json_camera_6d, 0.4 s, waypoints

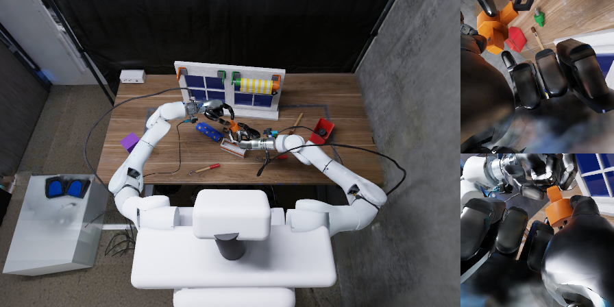R 24 -119 1258, -55 -76 35, 81 -59 -1, 36, tips -24 -139 245, -23 -187 246, -5 -142 145, 20 -138 143, 37 -147 131. L 2 -148 1246, 72 66 23, 39 -65 65, 24, tips -42 149 230, -41 183 227, -20 155 132, 0 156 130, 15 166 116. Camera 1308, -2 -46 -89
{"right": {"position": [0.024, -0.119, 1.258], "rotation": [-0.214, -0.280, -0.936, 0.806, -0.591, -0.007], "gripper": 0.036, "thumb": [-0.024, -0.139, 0.245], "index": [-0.023, -0.187, 0.246], "middle": [-0.005, -0.142, 0.145], "ring": [0.020, -0.138, 0.143], "little": [0.037, -0.147, 0.131]}, "left": {"position": [0.002, -0.148, 1.246], "rotation": [-0.574, 0.378, 0.726, 0.391, -0.652, 0.649], "gripper": 0.024, "thumb": [-0.042, 0.149, 0.230], "index": [-0.041, 0.183, 0.227], "middle": [-0.020, 0.155, 0.132], "ring": [0.000, 0.156, 0.130], "little": [0.015, 0.166, 0.116]}}

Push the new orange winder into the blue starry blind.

{"right": {"position": [0.024, -0.119, 1.257], "rotation": [-0.212, -0.280, -0.936, 0.807, -0.591, -0.006], "gripper": 0.013, "thumb": [-0.024, -0.138, 0.245], "index": [-0.024, -0.188, 0.246], "middle": [-0.005, -0.142, 0.145], "ring": [0.021, -0.138, 0.143], "little": [0.037, -0.147, 0.131]}, "left": {"position": [-0.031, -0.180, 1.236], "rotation": [-0.576, 0.379, 0.725, 0.389, -0.653, 0.650], "gripper": 0.028, "thumb": [-0.042, 0.149, 0.230], "index": [-0.041, 0.183, 0.227], "middle": [-0.020, 0.155, 0.132], "ring": [0.000, 0.156, 0.130], "little": [0.015, 0.166, 0.116]}}
